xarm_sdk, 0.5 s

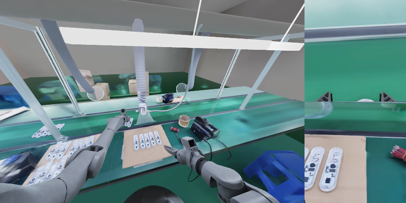R 403 -127 107, 79 25 -57, 30 -95 0, 119. L 806 304 0, 81 11 -57, 14 -99 0, 55. Base. Camera 43 25 641, 87 -1 -49, 0 -100 1
right.set_servo_cartesian([403.0, -126.8, 106.8, 179.8, -55.6, 17.7])
right.set_gripper_position(842)
left.set_servo_cartesian([806.2, 304.4, -0.2, -180.0, -55.0, 7.9])
left.set_gripper_position(387)
base.move(0.0, 0.0, 0.0)

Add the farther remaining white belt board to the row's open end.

right.set_servo_cartesian([403.2, -126.8, 106.6, 179.9, -55.5, 17.6])
right.set_gripper_position(847)
left.set_servo_cartesian([803.6, 304.3, -2.7, -179.7, -54.4, 7.7])
left.set_gripper_position(281)
